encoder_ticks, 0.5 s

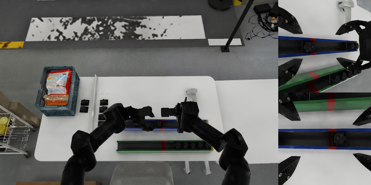R joints -54 -33 77 -73 13 41 64, 488 -234 63, 0 1 -100, 100 -4 0, 94. L joints -57 10 -81 -45 19 8 -45, 497 -80 76, 1 -62 -78, -100 5 -5, 71. Camera 70 6 1362, 45 0 -90, -4 -100 -1
1429,1671,2922,1219,2191,2509,2782,94,1402,2162,1122,1536,2264,2137,1530,71

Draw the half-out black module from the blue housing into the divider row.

1443,1651,2913,1252,2183,2459,2764,93,1402,2115,1118,1574,2257,2143,1544,72
